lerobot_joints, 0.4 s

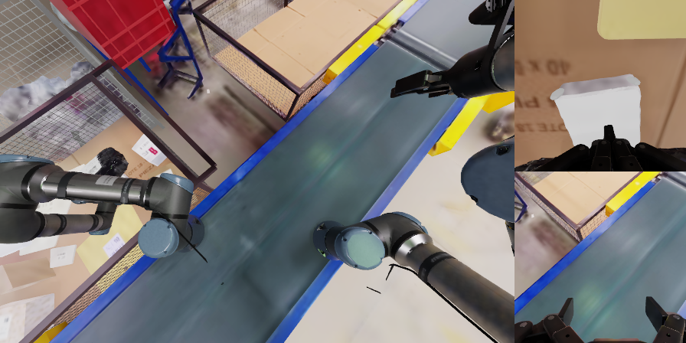R joints -71 -54 -111 -78 83 15, 375 -355 817, 46 2 -89, 3 -100 -1, 87. L joints -2 -162 -98 9 75 218, 219 945 97, 27 30 -91, -74 67 0, 1. Camera 72 -7 1154, 27 3 -96, 4 -100 -2
{"right_j1.pos": -71.4, "right_j2.pos": -54.2, "right_j3.pos": -111.1, "right_j4.pos": -78.5, "right_j5.pos": 82.6, "right_j6.pos": 15.3, "right_grip.pos": 99, "left_j1.pos": -1.5, "left_j2.pos": -162.2, "left_j3.pos": -98.5, "left_j4.pos": 9.4, "left_j5.pos": 74.7, "left_j6.pos": 217.7, "left_grip.pos": 1}

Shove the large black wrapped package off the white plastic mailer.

{"right_j1.pos": -71.4, "right_j2.pos": -54.2, "right_j3.pos": -111.1, "right_j4.pos": -78.5, "right_j5.pos": 82.6, "right_j6.pos": 15.3, "right_grip.pos": 99, "left_j1.pos": -2.9, "left_j2.pos": -162.8, "left_j3.pos": -95.2, "left_j4.pos": 7.0, "left_j5.pos": 75.1, "left_j6.pos": 216.4, "left_grip.pos": 0}
